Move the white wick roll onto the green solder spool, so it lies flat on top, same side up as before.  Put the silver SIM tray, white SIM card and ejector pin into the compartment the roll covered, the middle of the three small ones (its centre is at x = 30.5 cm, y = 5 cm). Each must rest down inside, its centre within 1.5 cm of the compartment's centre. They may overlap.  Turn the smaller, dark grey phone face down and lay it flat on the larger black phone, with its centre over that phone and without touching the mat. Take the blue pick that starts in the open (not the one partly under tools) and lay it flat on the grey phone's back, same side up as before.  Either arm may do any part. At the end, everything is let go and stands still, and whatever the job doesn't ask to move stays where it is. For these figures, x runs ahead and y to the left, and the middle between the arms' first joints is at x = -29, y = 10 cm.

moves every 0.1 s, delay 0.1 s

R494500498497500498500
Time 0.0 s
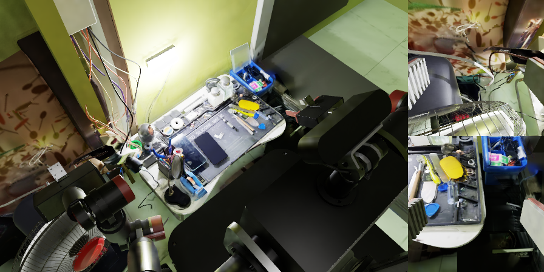C558 R584735436451562561577499564070e671716352 L409680339450567555576504565070e451698307

R490501497495500495500 L501503499
R477500493489500491500 L501503499
R466501489484500487500 L501502499
R453498486480500484500e370520584
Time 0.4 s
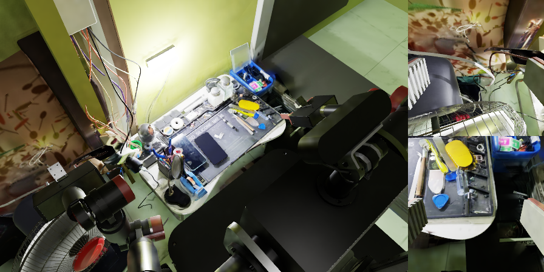C558 R577737433459575551577499564070e651725365 L409680339450567555576504565070e451698307

R449499483476500481500
R446498481479500483500
R449500479482500485500
R452503474489500491500
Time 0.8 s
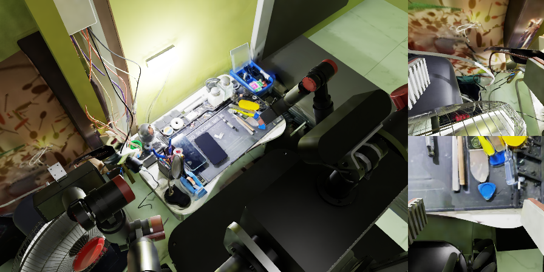C558 R555738424481596523577500564070e605725389 L409680339450567555576504565070e451698307

R455507469495500496500
R459511465500500500500
R460512463504500504500
R462516463508501507500
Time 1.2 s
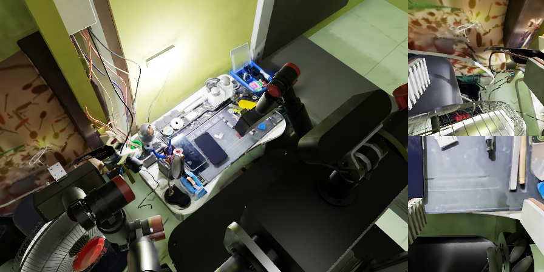C558 R535741410485597518577500564070e590721382 L409680339450567555576504565070e451698307

R463519463511502509500
R469519469512503509500
R475518473512503508500
R484514482508502506500
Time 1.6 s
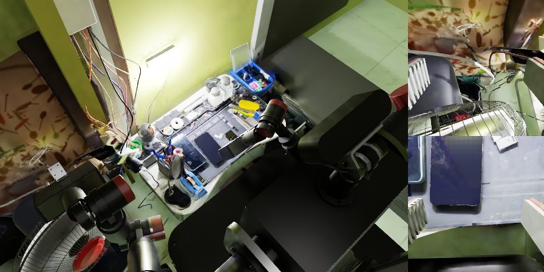C558 R520748395474590534579500561070e593724367 L409680339450567555576504565070e451698307

R491510490505501504500
R496506496
R500503500
R502501502
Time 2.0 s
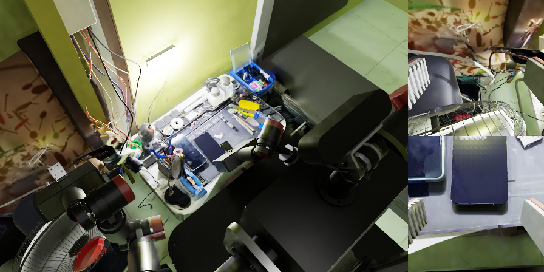C558 R516751390470586540580500560070e597725361 L409680339450567555576504565070e451698307

R502501502
R501502502
R501502502
R502501502
R502502502
R501502502
R501501501
R501501501
R502502502
R502502502
R502507503
R502512504
R503521506
R502527507
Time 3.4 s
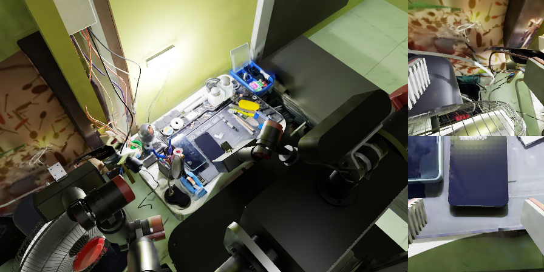C558 R516754392469586540580501560070e598726362 L409680339450567555576504565070e451698307

R502523505
R503516504
R501508506501501500500
R499503508502501500500
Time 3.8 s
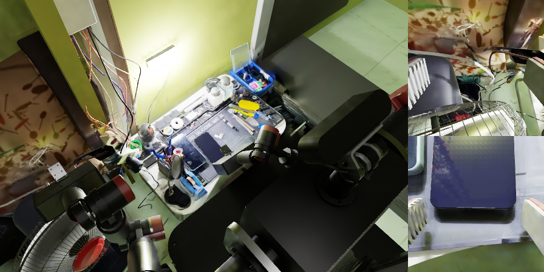C558 R516761393469586541580501560070e602727362 L409680339450567555576504565070e451698307

R496502510503501502500
R494502512504501503500
R494502512505500503500
R495502512505500503500
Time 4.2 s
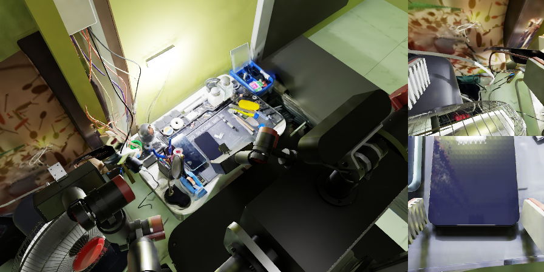C558 R513762396467583545581501559070e603728363 L409680339450567555576504565070e451698307

R497502510504500502500
R498502507
R500504504
R502504501
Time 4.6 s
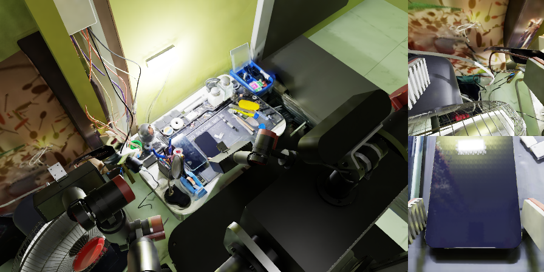C558 R511762399464580548580500559070e604728365 L409680339450567555576504565070e451698307

R503505500
R502505501
R502504502
R502502502
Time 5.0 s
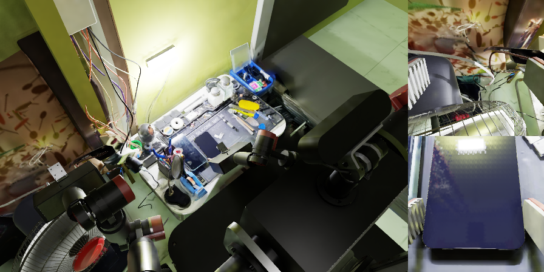C558 R511763399464580548580500559070e604728365 L409680339450567555576504565070e451698307

R502502502
R501502502
R502502502
R502502502
R502502502
R502501502
R501501502
R502502502
R502502502
R501502502
R502501502
R502501502500501500495
R502502502500501500495
R502502501500500500495
R501502501500500500508
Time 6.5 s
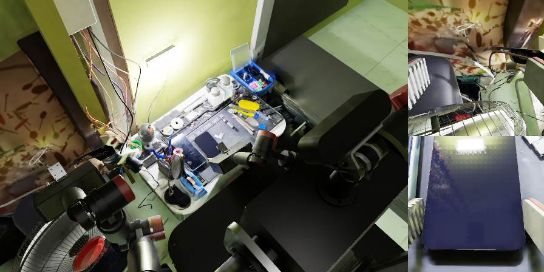C558 R511763399464580549581500559070e604728365 L409680339450567555576504565070e451698307

R502502502
R502501502
R502502502
R502502502
R502502502
R501502502
R501502502
R502501502
R502502502
R502502502
R502501502
R502501502
R502502502
R502502501
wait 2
R500497502
R500493502502500501500
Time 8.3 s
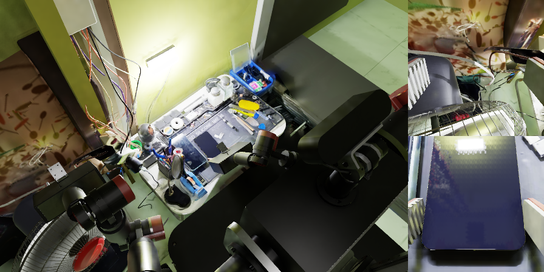C558 R511763399464579549580500560070e605728365 L409680339450567555576504565070e451698307

R499484503508493498500
R498477505514486495500
R497474508521476490500
R496474509527467484500
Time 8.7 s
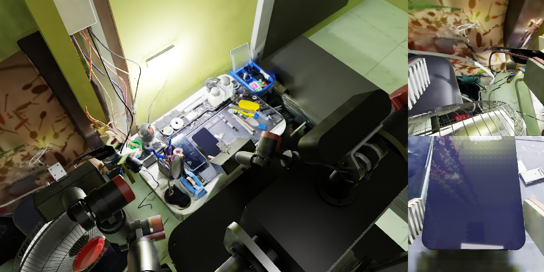C558 R511756400460574554569485571070e605729369 L409680339450567555576504565070e451698307

R496474510529464481500
R495473510530463481500
R493475510531465481500
R492477510532466480500
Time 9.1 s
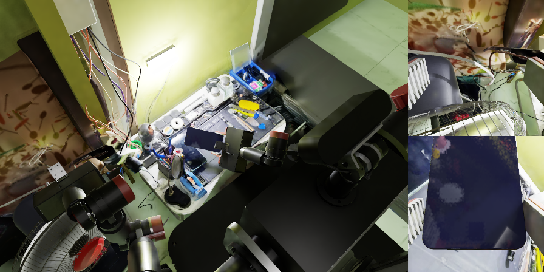C558 R508744404447561559513438577070e607727386 L409680339450567555576504565070e451698307

R489480510534469479500e499490532
R486484511537471479500e498491524
R484485509537472479500
R484486510538473479500
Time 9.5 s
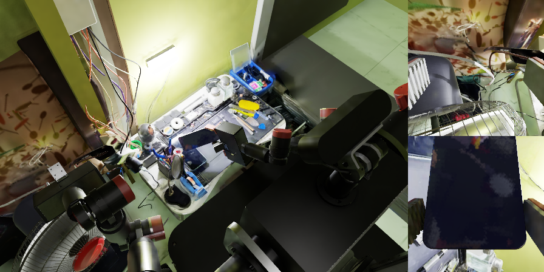C558 R503736407436548560459413527070e606723401 L409680339450567555576504565070e451698307

R483485509538473479500e500487526
R483485509538473479500e504488522
R479491507538476479500
R474494507538479480500
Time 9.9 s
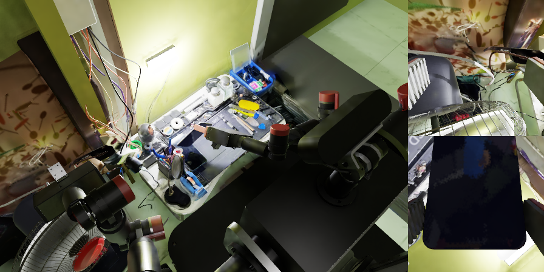C558 R496731410426537555436437457070e604716412 L409680339450567555576504565070e451698307

R469499503537482481500e488498497
R466505501535486483500e489509481
R476511499524491488500
R486511498515494492500
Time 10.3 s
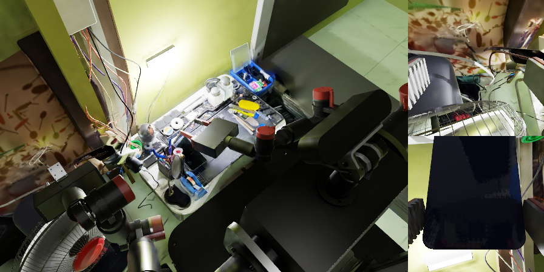C558 R483732411421529554441489420070e600714412 L409680339450567555576504565070e451698307

R500513494507498495500e508514482
R512515491500501498500e515519478
R518519486497502496500
R520522485496502494500
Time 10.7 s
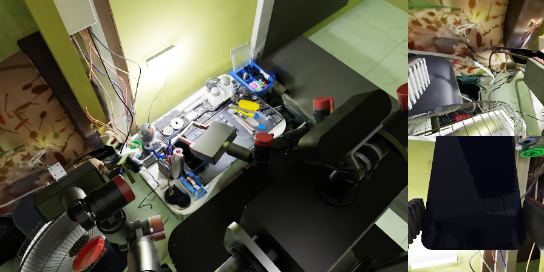C558 R483736408421529554443500418070e602719405 L409680339450567555576504565070e451698307

R518525485494503492500e511516472
R516527485492505490500e508517464
R512528486490505489500
R507527487491505489500
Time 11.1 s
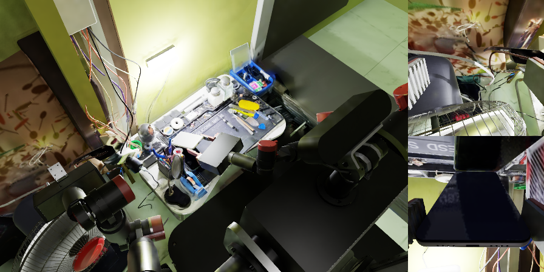C558 R491747402429545555439500421070e604725395 L409680339450567555576504565070e451698307

R504524491491505489500e491505471
R502519492491504490500e491504470
R501516494493504493500
R500512496495503494500
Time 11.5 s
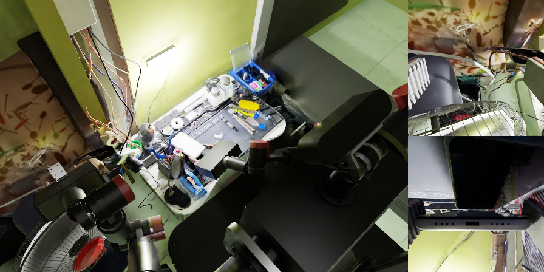C558 R492757398441561552434500425070e600726385 L409680339450567555576504565070e451698307

R500507498497501496500
R500503499
Re501502492
Re501502492
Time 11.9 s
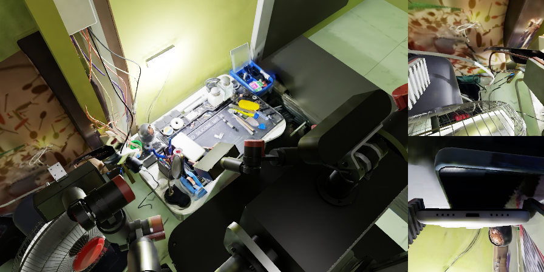C558 R492759397445566551432500426070e598725383 L409680339450567555576504565070e451698307

hold
hold
hold
R500499500499501500514
R501497500
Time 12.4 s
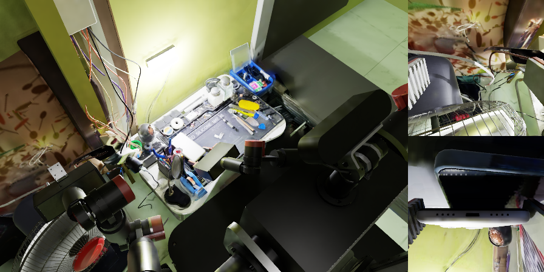C558 R492759397445566551432500426070e598726382 L409680339450567555576504565070e451698307

R502493499
R502491498
R504489498498501499500
R507487498496503497500
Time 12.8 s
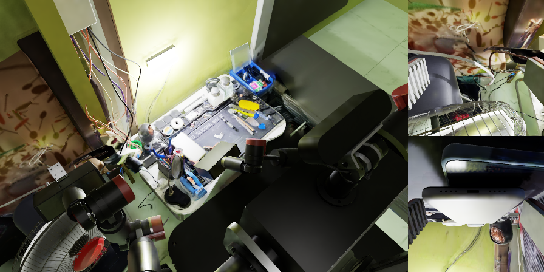C558 R493757396446567551431500427070e597725381 L409680339450567555576504565070e451698307

R515488501488508494500
R521489503481512492500
R528489506476518489500
R534490508472523487500
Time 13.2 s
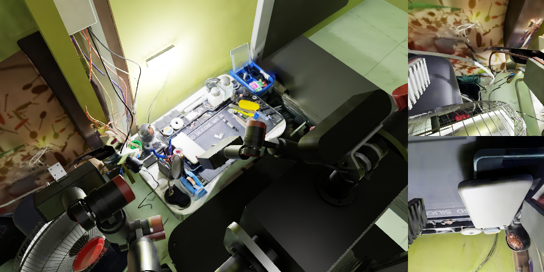C558 R501752397461582541421493439070e592723380 L409680339450567555576504565070e451698307

R535492513475529492500
R536495517479534496500
R539500523485541499500
R540502527490547501500
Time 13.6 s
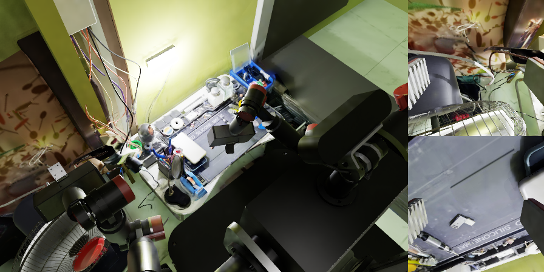C558 R517749404484597521402487487070e585718380 L409680339450567555576504565070e451698307

R541504528492548502500
R542504529493549502500
R542504529492550502500
R542505530492550502500
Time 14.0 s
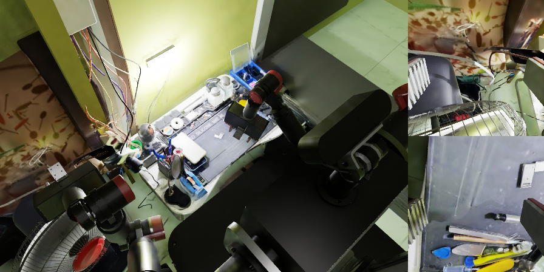C558 R535751416495599515421487560070e587719378 L409680339450567555576504565070e451698307

R541504530493549501500
R541504529493550501500
R535506524494544502500e506501512
R530507522495537502500e507501513
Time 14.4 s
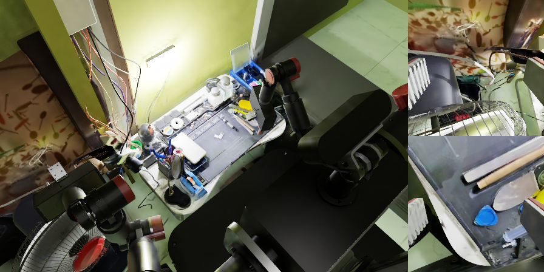C558 R552753428501600505484495599070e587719381 L409680339450567555576504565070e451698307

R520508515496524501500
R512509509498514501500
R505507504499506500500
R501505501
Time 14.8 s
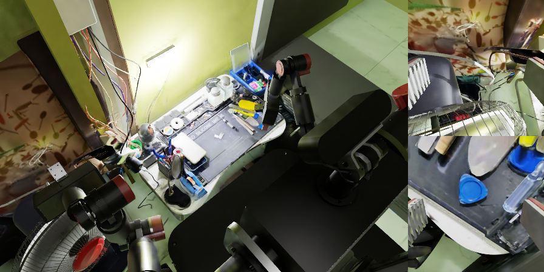C558 R560756434500600500517500599070e589719383 L409680339450567555576504565070e451698307

R500502501
hold
hold
hold
R498504499500500500469
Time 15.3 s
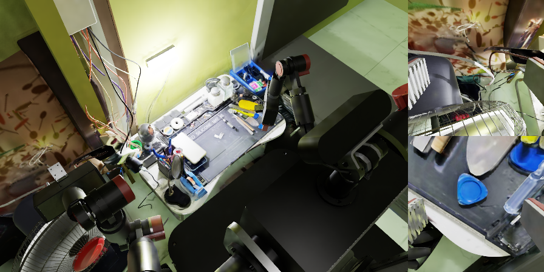C558 R560757434500600500517500599070e590720383 L409680339450567555576504565070e451698307

R497507499500500501469
R497512499500500500478
R496516500500501500490
R497515499
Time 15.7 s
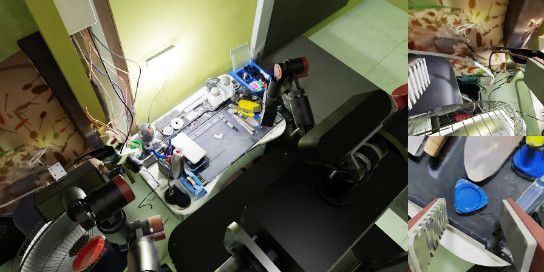C558 R559761434500600500517500599039e590720382 L409680339450567555576504565070e451698307

R499512499
R500508500
R500504500
R499502500
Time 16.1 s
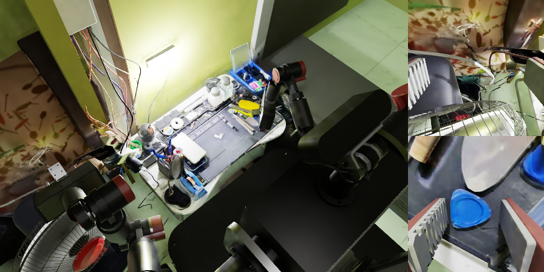C558 R558765434500600500518500598039e591721380 L409680339450567555576504565070e451698307

R499502500
R500502500
R500502501
R499502500
R499502500
R500502501
R500502500
R499502500
R499502500
R500502500
R500502500
R499502500
R499502501500499500495
R500502501500499500495
R500502500500500500494
R501501500500500500494
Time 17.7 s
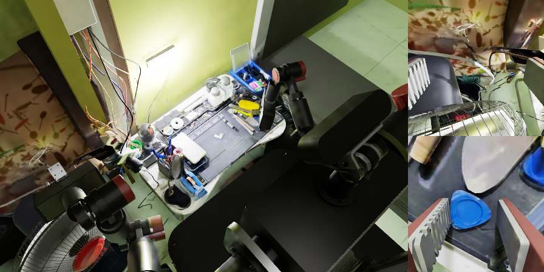C558 R558765434500600500517500598034e591721380 L409680339450567555576504565070e451698307

R500499500500500500495
R502499500500500500494
R501498500500500500494
R500500500500500500494
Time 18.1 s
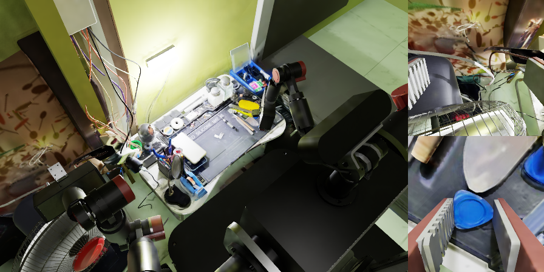C558 R558764434500600500517500599028e591721380 L409680339450567555576504565070e451698307

R500500500500500500495
R500500500500500500495
R500500500500500500507
hold
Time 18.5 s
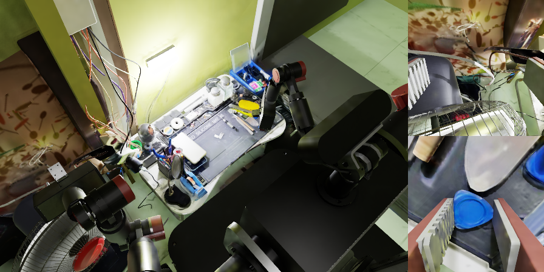C558 R558764434500600500517500599028e591721380 L409680339450567555576504565070e451698307

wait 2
R499498500
R499496500
R494490496
R489486494
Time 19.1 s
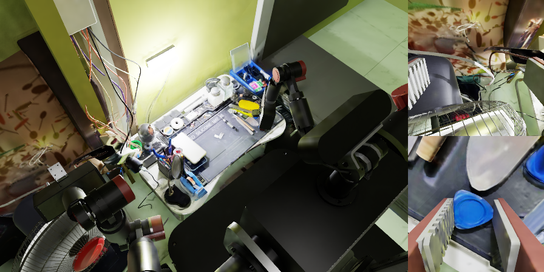C558 R558763433500600500517500598028e590720380 L409680339450567555576504565070e451698307

R476485489500497500500
R466484484500495501500
R455487480501493501500
R448490478501491501500
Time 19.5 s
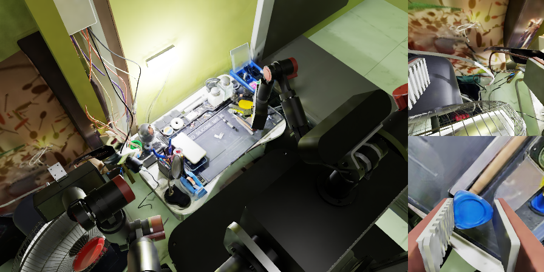C558 R547757428499600500512500599028e583716379 L409680339450567555576504565070e451698307

R445491477500490502500
R445492477501490501500
R444493477501490501500
R444494478500491502500
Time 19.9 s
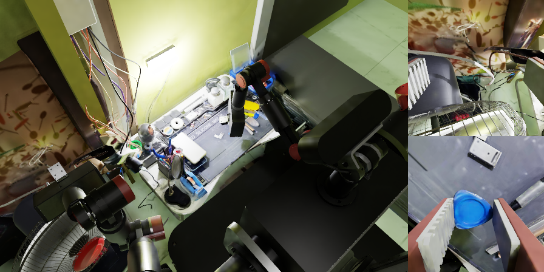C558 R523754418498600501498499600028e573708377 L409680339450567555576504565070e451698307

R444497479501491502500e479476507
R443499480501491501500e478471512
R450502485500493501500
R456505488501494501500
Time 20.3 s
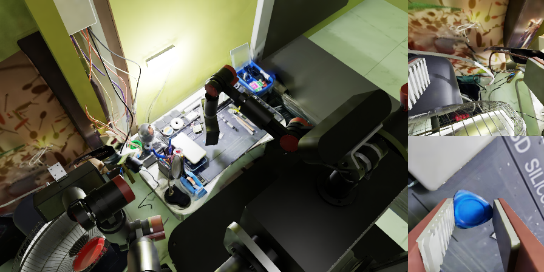C558 R499753409496600501485498599028e563697379 L409680339450567555576504565070e451698307

R469507491501495501500
R479507495
R489506498
R495503500
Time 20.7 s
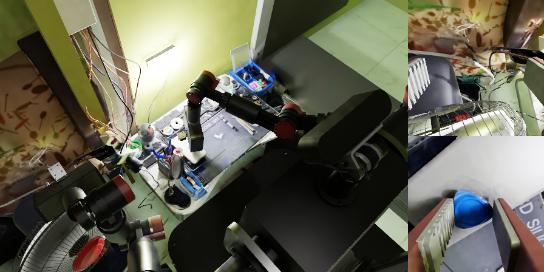C558 R487756406495600502479497598028e558687383 L409680339450567555576504565070e451698307

R498502500
hold
hold
hold
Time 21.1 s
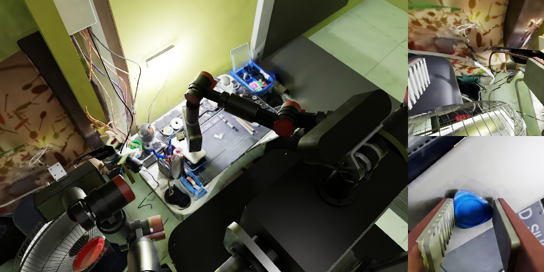C558 R486757406495600502479497598028e557686384 L409680339450567555576504565070e451698307

R500499500500500500536
R501498500500500500536
R500493503500500501526
R499488506499500502514
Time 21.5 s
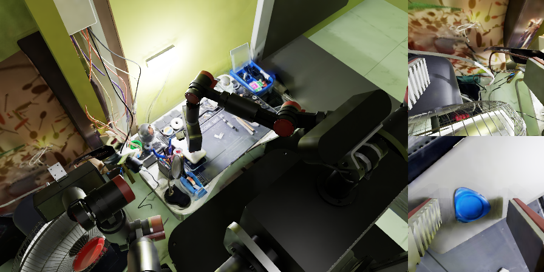C558 R486756406494600502479497598055e558687384 L409680339450567555576504565070e451698307

R498486514498503510500
R495485523497505517500
R493491530496507525500
R489493538495509532500
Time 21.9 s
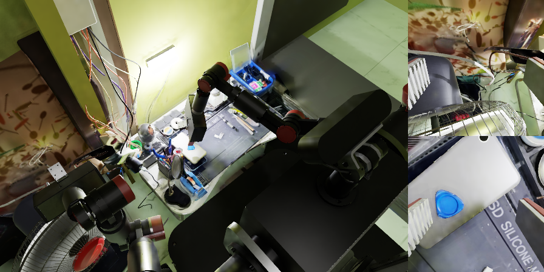C558 R483750414474597499485497599063e562695382 L409680339450567555576504565070e451698307

R486499538495509532500
R484505537496508531500
R485509530497506525500
R486511524498504519500
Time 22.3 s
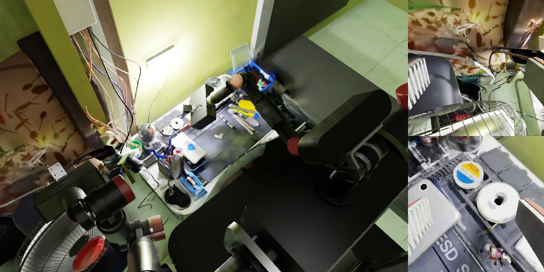C558 R477750429434575499497499600063e573708380 L409680339450567555576504565070e451698307

R490509515499502513500
R493506508500501508500
R497503504500501503500
hold
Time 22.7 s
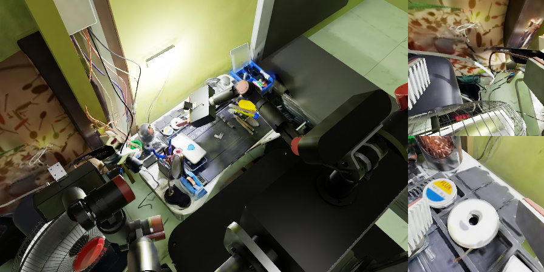C558 R472752435421562500500499600063e577711381 L409680339450567555576504565070e451698307

hold
hold
R498503500
R496506500
R495510500
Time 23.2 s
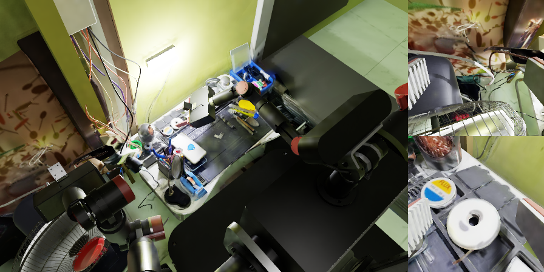C558 R472754435421562500500500600063e577711381 L409680339450567555576504565070e451698307

R494513499
R496513499
R498511500
R499507500
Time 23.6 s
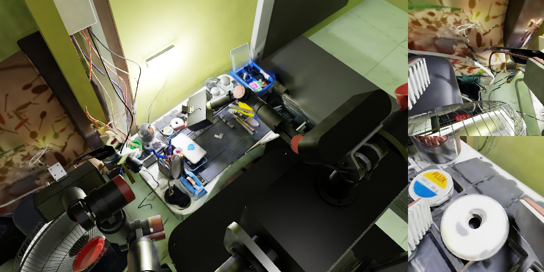C558 R470759434421562500500500600063e577711382 L409680339450567555576504565070e451698307

R500504500
hold
hold
hold
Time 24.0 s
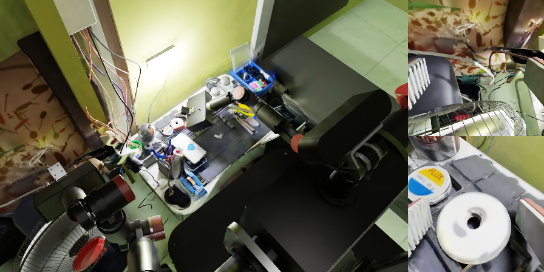C558 R469760435421561500500500600063e577711383 L409680339450567555576504565070e451698307

hold
R500500501501500500495
R500500500501500500495
R500500500500500500493
R500500500500500500493
R500500500500500500493
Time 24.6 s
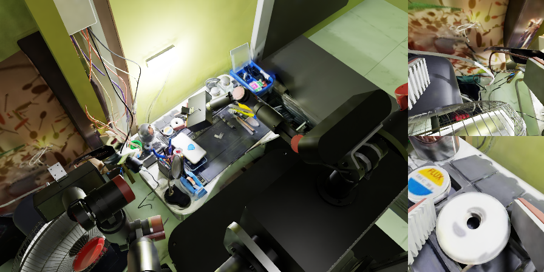C558 R469760435421561500500500600055e577711382 L409680339450567555576504565070e451698307

R500500500500500500493
R500500500500500500493
R500500500500500500495
R500500500500500500506
